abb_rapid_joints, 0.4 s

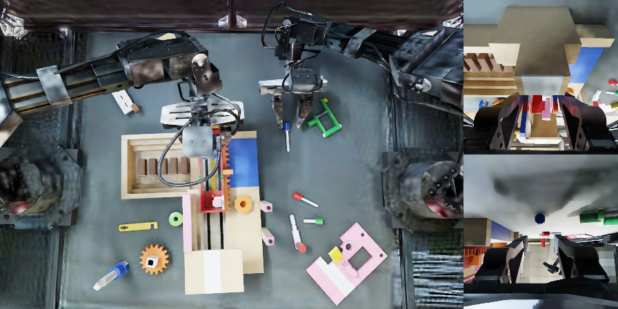R joints -47 42 -4 36 101 -148, 165 -142 45, -87 -4 -50, 4 -100 1, 36. L joints 26 23 -3 -29 84 118, 89 51 122, -52 -3 -85, 6 -100 -1, 44. Camera 0 1 699, 12 0 -99, 1 -100 0
T_ROB_R: MoveAbsJ [-46.6,42.0,-4.3,36.0,101.4,-147.8], vmax, fine, tool0;
T_ROB_R: g_MoveTo 36.0;
T_ROB_L: MoveAbsJ [26.4,23.3,-3.5,-29.1,83.6,118.0], vmax, fine, tool0;
T_ROB_L: g_MoveTo 44.4;

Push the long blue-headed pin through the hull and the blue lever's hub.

T_ROB_R: g_MoveTo 35.8;
T_ROB_L: MoveAbsJ [28.4,25.8,-4.8,-31.9,85.6,120.4], vmax, fine, tool0;
T_ROB_L: g_MoveTo 39.0;
